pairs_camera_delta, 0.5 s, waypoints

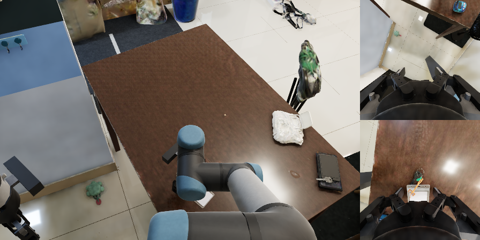R 31 223 1028, 0 61 79, 67 -59 46, 85. L -355 239 657, -2 63 78, 77 50 -39, 85. Camera 967, 0 -61 -79

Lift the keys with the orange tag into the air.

R: position x=+0 y=+1 z=+1 rotation rx=+0.0 ry=+0.2 rz=-0.2 grip=-40 | L: position x=+0 y=+0 z=+0
